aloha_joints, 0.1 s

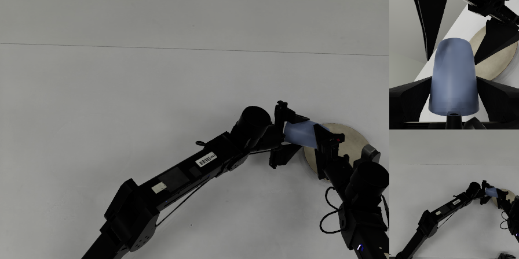R joints -9 75 35 27 -24 70, 399 -288 120, 94 28 -20, 11 28 95, 87. L joints -46 143 123 3 21 -116, 424 -258 111, 34 -90 -27, -57 3 -82, 67. Camera -34 6 883, 51 1 -86, 3 -100 1
[-0.798, 2.501, 2.153, 0.046, 0.373, -2.021, 0.76, -0.163, 1.302, 0.605, 0.465, -0.416, 1.213, 0.99]

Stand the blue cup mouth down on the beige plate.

[-0.798, 2.501, 2.153, 0.046, 0.373, -2.021, 0.30, -0.159, 1.330, 0.627, 0.493, -0.402, 1.225, 0.95]
